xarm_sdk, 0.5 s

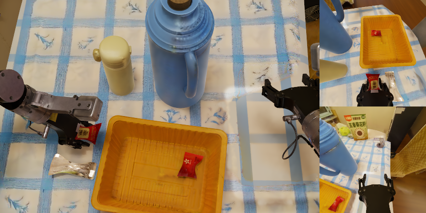R 468 -236 184, 81 11 -57, 14 -99 0, 71. L 406 202 45, -7 -44 -90, -99 17 -1, 38. Camera 149 -10 849, 38 4 -93, 1 -100 -4
right.set_servo_cartesian([468.3, -235.8, 184.4, 179.6, -55.4, 8.5])
right.set_gripper_position(850)
left.set_servo_cartesian([405.6, 201.9, 44.9, -179.7, -26.2, -99.9])
left.set_gripper_position(461)

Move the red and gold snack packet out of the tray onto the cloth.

left.set_servo_cartesian([404.9, 199.2, 26.5, -179.7, -26.2, -99.9])
left.set_gripper_position(437)
